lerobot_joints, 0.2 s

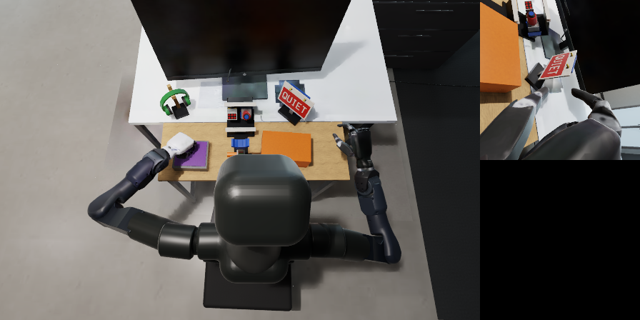R joints 5 -51 -7 -22 -11 -6 -14, 392 -327 248, 73 57 -38, 57 -21 79, 31, tips 16 92 171, 17 139 186, 0 92 117, -19 97 119, -36 103 117. L joints -26 65 -41 -16 26 1 -18, 385 243 55, 1 -28 -96, 84 -52 16, 4, tips -1 103 160, -1 131 171, 10 97 113, 24 100 112, 41 104 109. Camera -16 19 1138, 31 1 -95, 0 -100 -1
{"right_j1.pos": 5.2, "right_j2.pos": -51.1, "right_j3.pos": -7.1, "right_j4.pos": -22.1, "right_j5.pos": -11.1, "right_j6.pos": -5.8, "right_j7.pos": -13.9, "right_grip.pos": 31, "right_thumb_x.pos": 15.9, "right_thumb_y.pos": 92.4, "right_thumb_z.pos": 171.3, "right_index_x.pos": 16.7, "right_index_y.pos": 139.4, "right_index_z.pos": 186.1, "right_middle_x.pos": 0.0, "right_middle_y.pos": 92.2, "right_middle_z.pos": 116.8, "right_ring_x.pos": -18.6, "right_ring_y.pos": 97.0, "right_ring_z.pos": 119.5, "right_little_x.pos": -35.9, "right_little_y.pos": 102.9, "right_little_z.pos": 116.5, "left_j1.pos": -26.3, "left_j2.pos": 64.6, "left_j3.pos": -41.3, "left_j4.pos": -16.2, "left_j5.pos": 26.5, "left_j6.pos": 0.8, "left_j7.pos": -17.6, "left_grip.pos": 4, "left_thumb_x.pos": -1.3, "left_thumb_y.pos": 103.2, "left_thumb_z.pos": 159.6, "left_index_x.pos": -1.4, "left_index_y.pos": 130.7, "left_index_z.pos": 171.4, "left_middle_x.pos": 9.7, "left_middle_y.pos": 96.9, "left_middle_z.pos": 112.6, "left_ring_x.pos": 24.4, "left_ring_y.pos": 100.0, "left_ring_z.pos": 112.0, "left_little_x.pos": 41.2, "left_little_y.pos": 103.7, "left_little_z.pos": 108.6}

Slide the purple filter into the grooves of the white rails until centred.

{"right_j1.pos": 5.2, "right_j2.pos": -51.1, "right_j3.pos": -7.1, "right_j4.pos": -22.1, "right_j5.pos": -11.1, "right_j6.pos": -5.7, "right_j7.pos": -13.9, "right_grip.pos": 31, "right_thumb_x.pos": 15.9, "right_thumb_y.pos": 93.1, "right_thumb_z.pos": 171.1, "right_index_x.pos": 16.7, "right_index_y.pos": 139.5, "right_index_z.pos": 186.1, "right_middle_x.pos": 0.0, "right_middle_y.pos": 92.2, "right_middle_z.pos": 116.8, "right_ring_x.pos": -18.5, "right_ring_y.pos": 97.0, "right_ring_z.pos": 119.4, "right_little_x.pos": -35.9, "right_little_y.pos": 102.9, "right_little_z.pos": 116.5, "left_j1.pos": -24.7, "left_j2.pos": 67.0, "left_j3.pos": -41.2, "left_j4.pos": -14.9, "left_j5.pos": 25.2, "left_j6.pos": -1.8, "left_j7.pos": -16.5, "left_grip.pos": 4, "left_thumb_x.pos": -1.3, "left_thumb_y.pos": 103.2, "left_thumb_z.pos": 159.6, "left_index_x.pos": -1.4, "left_index_y.pos": 130.7, "left_index_z.pos": 171.4, "left_middle_x.pos": 9.7, "left_middle_y.pos": 96.9, "left_middle_z.pos": 112.6, "left_ring_x.pos": 24.4, "left_ring_y.pos": 100.0, "left_ring_z.pos": 112.0, "left_little_x.pos": 41.2, "left_little_y.pos": 103.7, "left_little_z.pos": 108.5}
